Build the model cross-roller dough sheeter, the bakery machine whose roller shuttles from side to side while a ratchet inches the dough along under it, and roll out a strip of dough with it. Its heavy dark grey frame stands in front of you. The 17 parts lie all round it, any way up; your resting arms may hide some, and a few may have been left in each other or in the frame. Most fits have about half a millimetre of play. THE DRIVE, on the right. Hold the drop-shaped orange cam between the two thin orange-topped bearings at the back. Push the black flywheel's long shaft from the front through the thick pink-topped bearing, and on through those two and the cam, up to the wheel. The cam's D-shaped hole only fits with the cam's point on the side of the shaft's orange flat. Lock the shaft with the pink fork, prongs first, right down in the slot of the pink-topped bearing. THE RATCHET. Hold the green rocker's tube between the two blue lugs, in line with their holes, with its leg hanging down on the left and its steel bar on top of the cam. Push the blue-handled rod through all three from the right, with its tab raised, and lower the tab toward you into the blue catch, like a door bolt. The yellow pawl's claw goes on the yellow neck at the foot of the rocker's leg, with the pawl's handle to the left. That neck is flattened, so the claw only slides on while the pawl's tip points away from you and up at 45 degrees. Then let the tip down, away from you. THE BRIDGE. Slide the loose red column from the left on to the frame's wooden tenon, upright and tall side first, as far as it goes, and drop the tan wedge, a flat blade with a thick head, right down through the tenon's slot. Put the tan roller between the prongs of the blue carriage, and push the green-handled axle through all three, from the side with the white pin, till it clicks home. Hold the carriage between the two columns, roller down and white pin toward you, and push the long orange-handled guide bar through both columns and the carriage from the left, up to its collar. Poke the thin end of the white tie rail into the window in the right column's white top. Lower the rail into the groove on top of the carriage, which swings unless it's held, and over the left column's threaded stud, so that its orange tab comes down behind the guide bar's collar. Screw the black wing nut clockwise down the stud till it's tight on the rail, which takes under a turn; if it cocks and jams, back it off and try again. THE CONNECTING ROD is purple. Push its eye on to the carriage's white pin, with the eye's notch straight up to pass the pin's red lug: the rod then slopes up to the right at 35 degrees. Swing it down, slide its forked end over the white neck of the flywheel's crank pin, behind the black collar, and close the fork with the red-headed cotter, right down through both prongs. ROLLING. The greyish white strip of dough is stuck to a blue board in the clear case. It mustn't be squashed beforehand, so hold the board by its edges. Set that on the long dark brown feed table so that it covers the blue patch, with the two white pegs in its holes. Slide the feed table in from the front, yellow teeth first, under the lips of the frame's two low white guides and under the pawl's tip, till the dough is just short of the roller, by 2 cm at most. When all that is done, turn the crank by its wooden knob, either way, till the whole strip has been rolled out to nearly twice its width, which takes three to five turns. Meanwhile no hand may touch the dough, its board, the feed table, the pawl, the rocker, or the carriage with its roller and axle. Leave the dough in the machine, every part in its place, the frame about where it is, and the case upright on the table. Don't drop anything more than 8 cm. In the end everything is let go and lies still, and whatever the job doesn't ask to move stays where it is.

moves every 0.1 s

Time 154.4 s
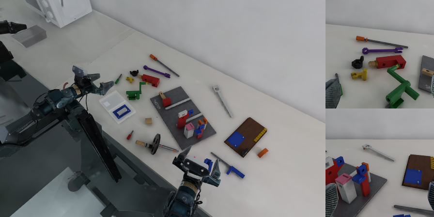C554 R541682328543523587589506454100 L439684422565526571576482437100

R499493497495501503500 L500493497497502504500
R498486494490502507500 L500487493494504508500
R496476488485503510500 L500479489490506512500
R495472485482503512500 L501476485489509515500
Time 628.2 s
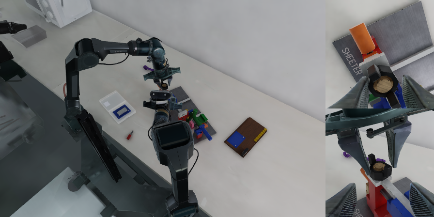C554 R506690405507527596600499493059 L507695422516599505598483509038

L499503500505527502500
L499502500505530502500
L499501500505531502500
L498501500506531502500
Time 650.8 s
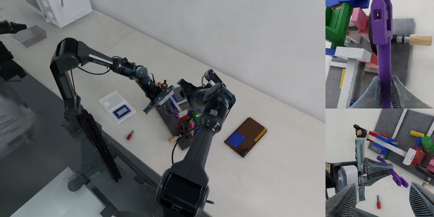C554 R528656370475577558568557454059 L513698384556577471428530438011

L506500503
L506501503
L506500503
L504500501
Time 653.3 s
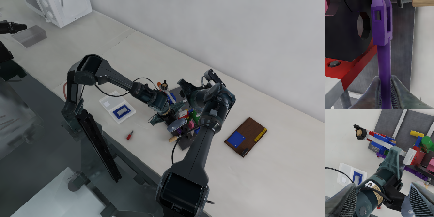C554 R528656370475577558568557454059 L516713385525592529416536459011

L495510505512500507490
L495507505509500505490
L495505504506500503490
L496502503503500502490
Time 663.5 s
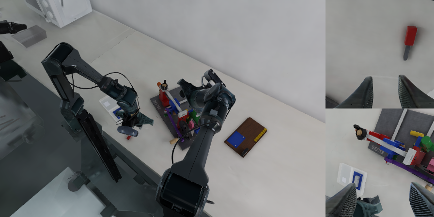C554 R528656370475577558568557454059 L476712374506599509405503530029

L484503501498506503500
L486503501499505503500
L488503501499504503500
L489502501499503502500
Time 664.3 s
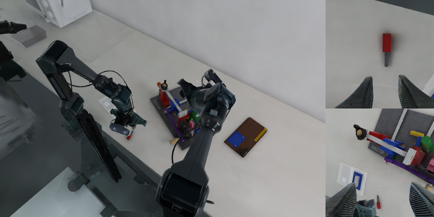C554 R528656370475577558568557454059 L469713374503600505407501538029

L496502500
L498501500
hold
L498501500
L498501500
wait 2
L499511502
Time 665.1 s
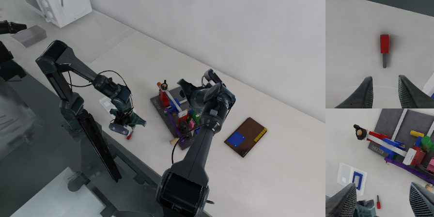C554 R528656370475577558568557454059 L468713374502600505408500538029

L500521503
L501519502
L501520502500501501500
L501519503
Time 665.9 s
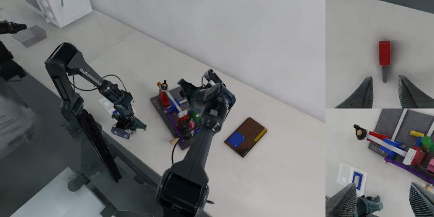C554 R528656370475577558568557454059 L468724375502600504408500539029

L500512502
L500509502
L500509502
L500510502
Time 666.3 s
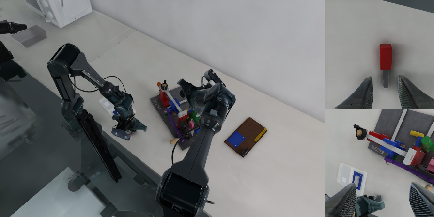C554 R528656370475577558568557454059 L468726375502600504408501539029

L500510502
L500507502
L500505502
L499503502
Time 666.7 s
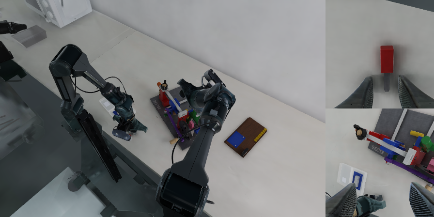C554 R528656370475577558568557454059 L468727375502600504408501539029

L499503502
L499503502
L499503502
L499502501
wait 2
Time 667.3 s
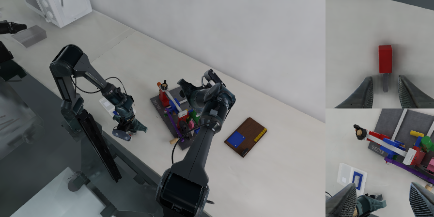C554 R528656370475577558568557454059 L468728376502600504408500539029

hold
L500501500500500500470
L500500500500500500470
L500500500500500500484
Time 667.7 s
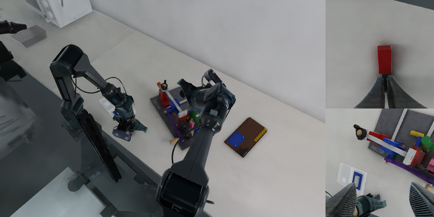C554 R528656370475577558568557454059 L468728376502600504408500539005

L499500500500500501495
L500500500500500500495
L500500500500500500495
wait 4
R497498502500505501474 L500489500
R495496504501510502474 L500479500
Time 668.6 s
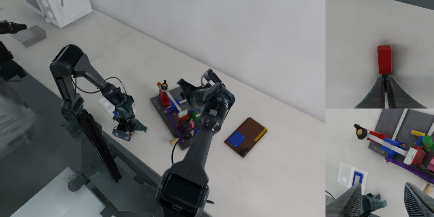C554 R527656370475577558567557453041 L468727376502600505408500539005

R494493506501517504486 L508470499498497496495
R496493507502522504500 L516466498496494492495
R498494507502524505500 L525468497494490487495
R499495507503524506500 L530470497492487484495
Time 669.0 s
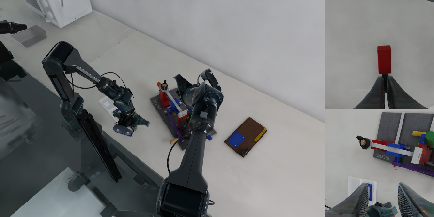C554 R524654372484576564553561441034 L473718376510600502406509533005

R500496507504524506500 L534471498491485481495
R501496507505523507500 L537471498490485479495
R502496508506523507500 L538470500490485478495
R502495508507522508500 L538469501490485478495
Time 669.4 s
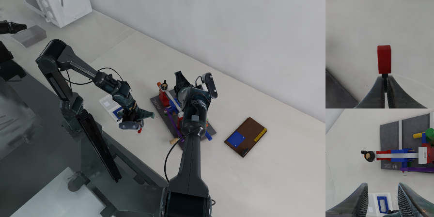C554 R523653374495572569532566433034 L482712376529596496406529517005

R502495508508521509500 L536468504490485478495
R502495508509521510500 L535467505490484478495
R501494509510520510500 L534466507491485478495
R500493510510519511500 L532466508491485478495
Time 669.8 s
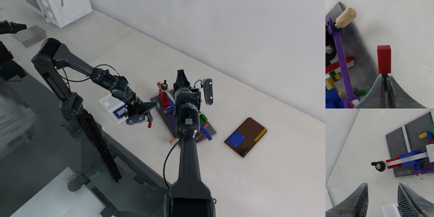C554 R522652376504567574509574433034 L493703378550587494413550498005

R499492509510516511500 L529465510490485478495
R498492509509514510500 L528464511490486477495
R499494506507508506500 L528462512490486477495
R501495504504504503500 L527461513490487477495
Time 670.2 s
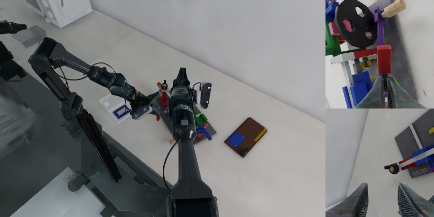C554 R522651378508562578493579439034 L501694382568573496428566481005

R501497502 L527459513489487476495
R501498501 L526459513489487476495
R500498501 L526458513488488476495
R501498501 L526457513487489476495
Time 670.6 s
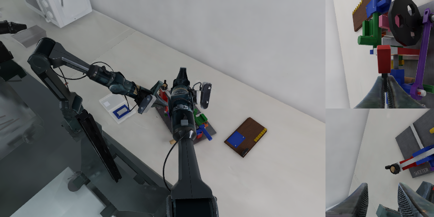C554 R522651378508561579492579439034 L509684386583555500448578464005

R501498501 L526456513487490476495
L525458512488491477495
L519468509491493483495
L517469509492494485495
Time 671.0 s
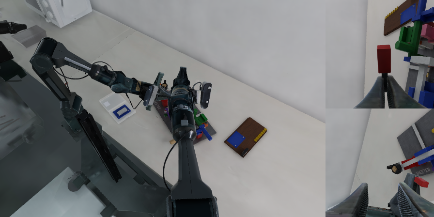C554 R522650379508560579492580440034 L516675389592538502467582452005

L516470510492494486495
L516470510492494486495
L514473509493495487495
L512475508494495488495
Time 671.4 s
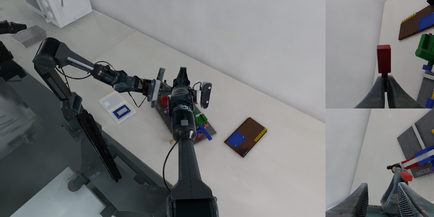C554 R522650379509560579492580440034 L520670391596529505478581446005

L510478507495496490495
L508479507495496490495
L507480506495497491495
L507480506495497491495
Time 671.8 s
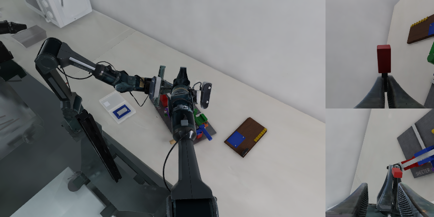C554 R522650379509560579492580440034 L522667393597523507485580442005

L507480506496497492495
L507481505497497492495
L505484504497498494495
L504486503498498495495
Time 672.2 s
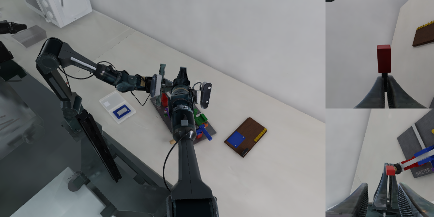C554 R522650379509560579492580440034 L523665394598520508489579440005

L503487503499499495495
L503488502499499496495
L503488502499499496495
L503488501499499496495
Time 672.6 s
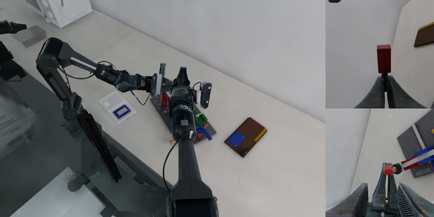C554 R522650379509560579492580440034 L523664394598519509490579439005

L502490501499499496495
L501493501
L500496501
hold
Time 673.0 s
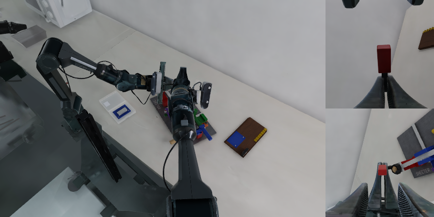C554 R522650379509560579492580440034 L524663395598516509493579439005

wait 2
R501506508
R502511516500501499500
R502511515
R502515516
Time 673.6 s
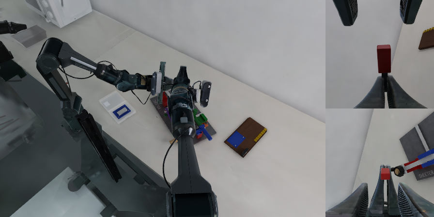C554 R522651382510559580492581441034 L524663395598516509493579439005

R502515516
R501515516
R502514514
R503512512
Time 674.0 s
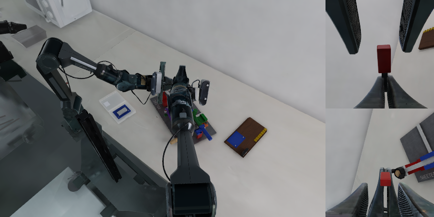C554 R522655386509559580493581441034 L524663395598516509493579439005

R503511511
R504511510
R504510510
R504510510
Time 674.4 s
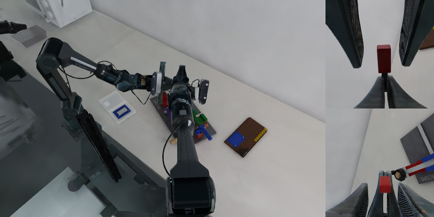C554 R522657388509560580493580441034 L524663395598516509493579439005

R504509508
R503506506
R503504504
R503504503
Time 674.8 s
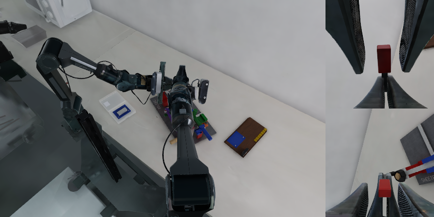C554 R522658389509560580493580441034 L524662395598516509493579439005

R503504503
R503504503
R502503503
R501501502
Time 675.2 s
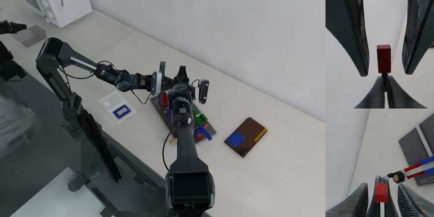C554 R523659390510561579493580440034 L524662395598516509493579439005

hold
R501498501
R501498501
hold
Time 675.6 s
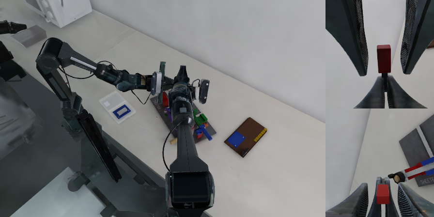C554 R523659390510560579492580440034 L524662395598516509493579439005

hold
hold
hold
R499500500499500500466
R499500500499500500466
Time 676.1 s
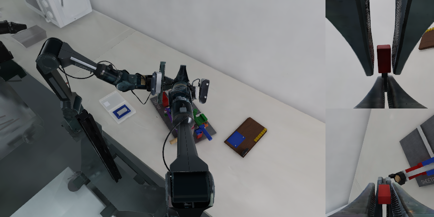C554 R523659390510560579492580440015 L524662395598516510493579439005

R499501499499500500481
R499501499499500500489
R499501499499500500489
R499501499500500500489
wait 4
L500501500500500501514
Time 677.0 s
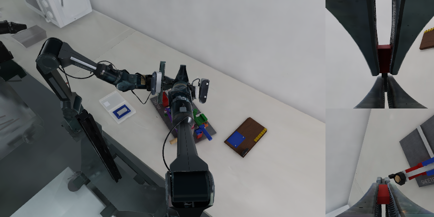C554 R523659390510560579492580440011 L524662395598516510494579439006

L500501500500500501511
L500501500500500501507
hold
hold
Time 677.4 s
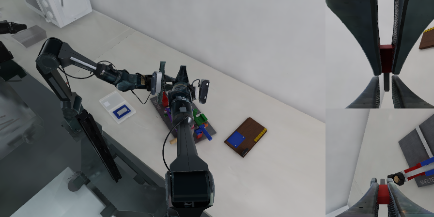C554 R523659390510561579492579440011 L523662395598516510493579439015

hold
hold
hold
hold
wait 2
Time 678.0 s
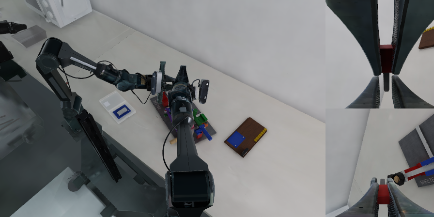C554 R523659390510561579492579440011 L523662395598517510493578438015

L487499498501501500540
L474497497501501500540
L463499494501501501530
L460503493501501503510
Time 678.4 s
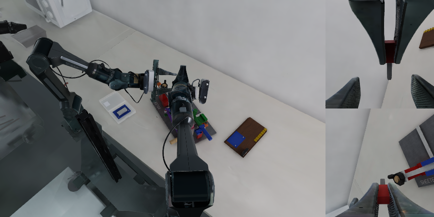C554 R523659390510561579492580440011 L515660395598515510494579439058

L472519486505505506500
L484533480509509509500
L493534480509509509500
R501507493496499499490 L499537478510511510500
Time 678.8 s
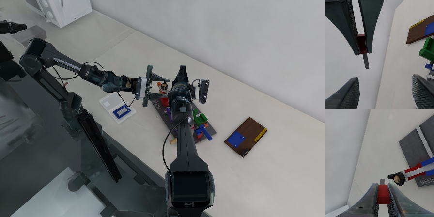C554 R523659390510561579493580440011 L510666390598521505485582445059

R502515486492497497490 L503541477510511510500
R502518484491496497490 L503540479509511510500
R503526477488495497490 L503541478509512509500
R503530471487494497490 L503540477510513509500
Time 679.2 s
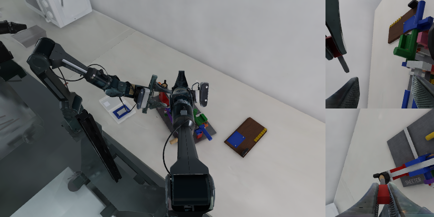C554 R523665385508567574500574433011 L511677385595532497471584455059

R503530470487494498490 L503538477509512508500
R501531468486493499490 L502538476508513508500
R500530466486492499490 L502538476508513507500
R499530466487492499490 L502537476508513507500
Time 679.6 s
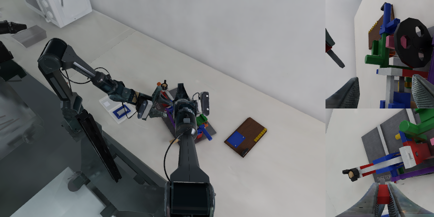C554 R523674375504576565509564424011 L512689379590541489458584467059

R501532466487491499490 L502538474508515507500
R503533467486489499490 L503539474508516507500
R503528473488490499490 L502533476507515506500
R504530476488489498490 L502532476506514505500
